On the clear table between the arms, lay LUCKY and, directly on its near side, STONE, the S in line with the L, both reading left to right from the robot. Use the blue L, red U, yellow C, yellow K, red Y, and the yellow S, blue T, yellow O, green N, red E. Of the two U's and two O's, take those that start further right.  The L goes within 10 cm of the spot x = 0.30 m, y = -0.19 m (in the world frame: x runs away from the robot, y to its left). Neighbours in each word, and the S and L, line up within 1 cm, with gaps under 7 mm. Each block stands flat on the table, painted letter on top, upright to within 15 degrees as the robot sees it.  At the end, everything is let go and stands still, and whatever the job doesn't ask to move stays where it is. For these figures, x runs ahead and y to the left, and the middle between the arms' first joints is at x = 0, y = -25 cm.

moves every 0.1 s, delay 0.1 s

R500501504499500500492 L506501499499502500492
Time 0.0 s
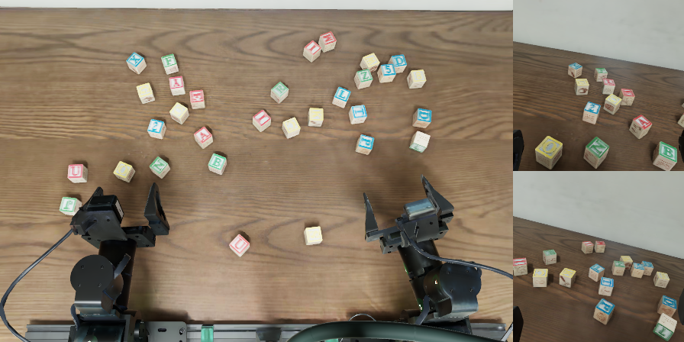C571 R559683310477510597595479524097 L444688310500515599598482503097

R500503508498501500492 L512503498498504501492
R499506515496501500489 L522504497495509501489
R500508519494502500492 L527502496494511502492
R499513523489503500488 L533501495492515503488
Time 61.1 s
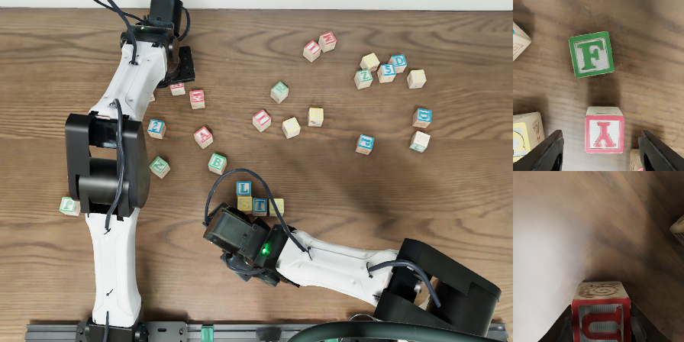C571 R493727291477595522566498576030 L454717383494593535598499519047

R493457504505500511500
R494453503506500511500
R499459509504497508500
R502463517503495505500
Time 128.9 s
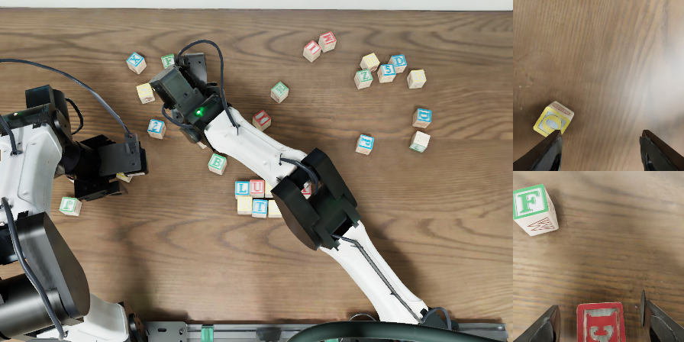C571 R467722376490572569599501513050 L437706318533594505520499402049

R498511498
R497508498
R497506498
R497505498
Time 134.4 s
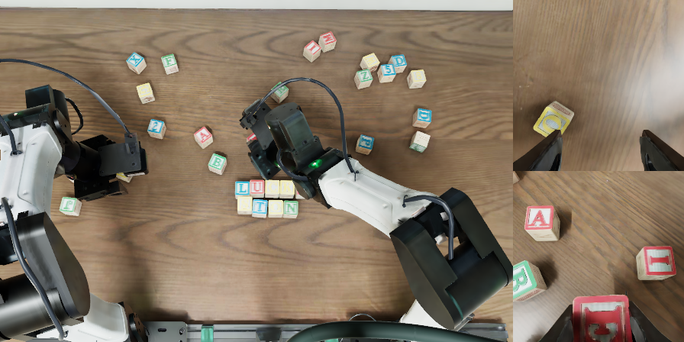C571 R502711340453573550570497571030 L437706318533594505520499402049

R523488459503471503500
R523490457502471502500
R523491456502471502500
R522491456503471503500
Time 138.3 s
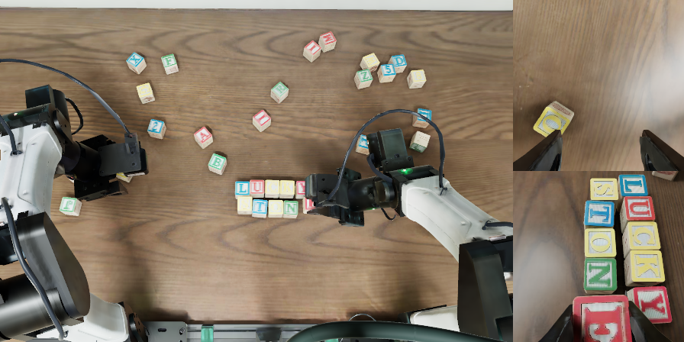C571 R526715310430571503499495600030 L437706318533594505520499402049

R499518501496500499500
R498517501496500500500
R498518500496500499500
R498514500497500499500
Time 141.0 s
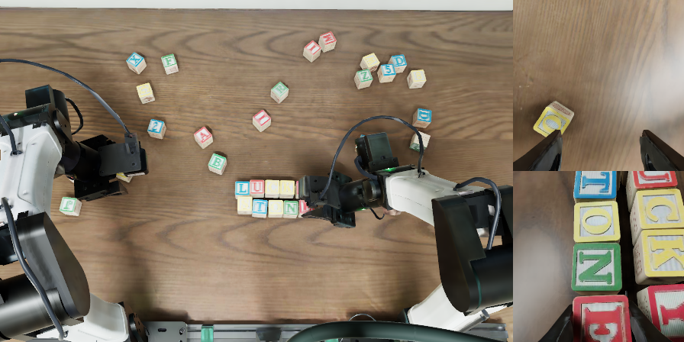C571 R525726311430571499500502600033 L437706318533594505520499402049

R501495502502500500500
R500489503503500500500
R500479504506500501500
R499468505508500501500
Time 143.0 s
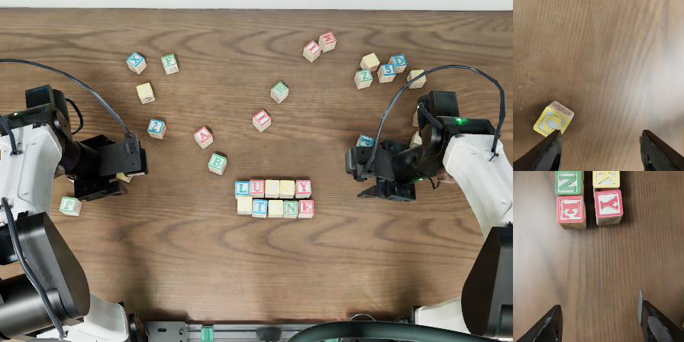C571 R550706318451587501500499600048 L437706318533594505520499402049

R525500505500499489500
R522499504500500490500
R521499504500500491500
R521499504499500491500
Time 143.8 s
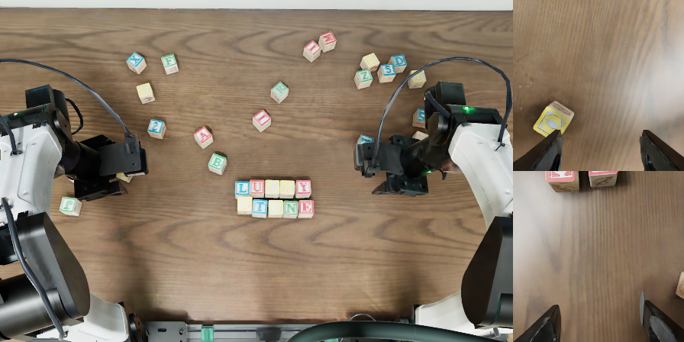C571 R557706320462592499499501600049 L437706318533594505520499402049

R514498502500499495500
R512498501500499496500
R511498502501500496500
R511497502501500496500
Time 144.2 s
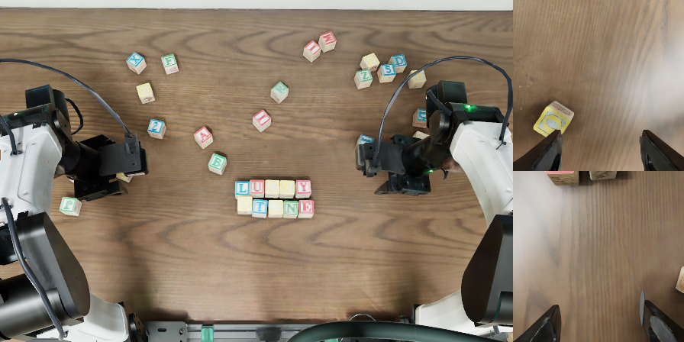C571 R558706320463593498499501600049 L437706318533594505520499402049

R510497502501500496500
R509497501501500497500
R505498501
R503499500
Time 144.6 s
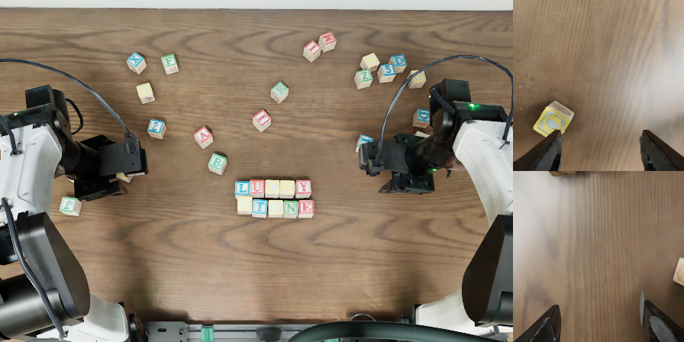C571 R560706320466594499499501600049 L437706318533594505520499402049

hold
hold
hold
hold
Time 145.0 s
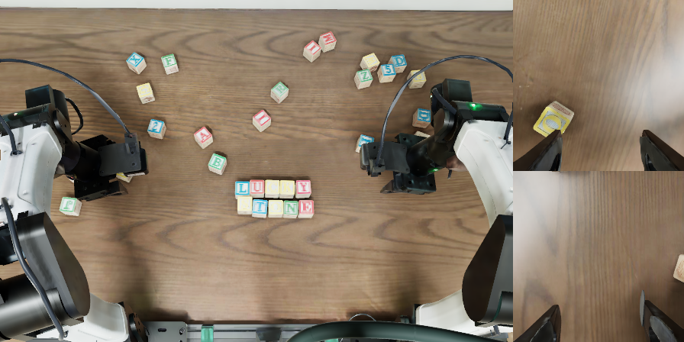C571 R561706320466594499499501600049 L437706318533594505520499402049

hold
hold
hold
hold
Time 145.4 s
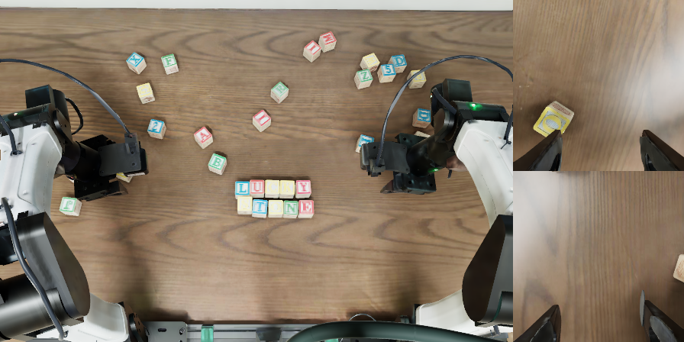C571 R561706320466594499499501600049 L437706318533594505520499402049

hold
hold
hold
hold
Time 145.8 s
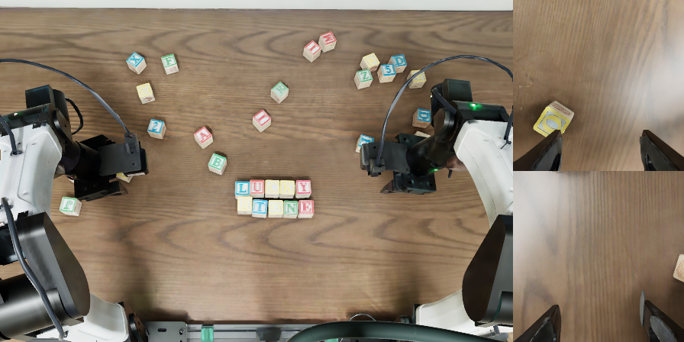C571 R561706320466594499499501600049 L437706318533594505520499402049

hold
hold
hold
hold
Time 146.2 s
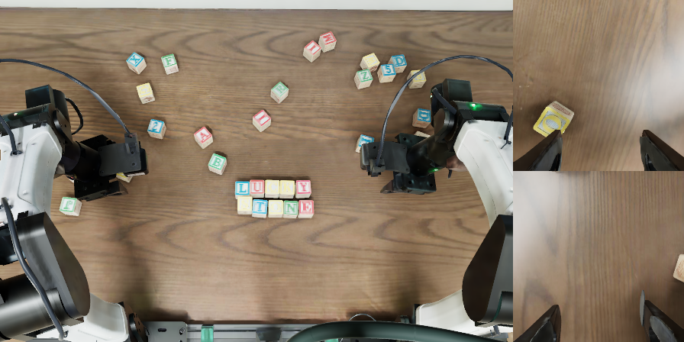C571 R561706320466594499499501600049 L437706318533594505520499402049

done
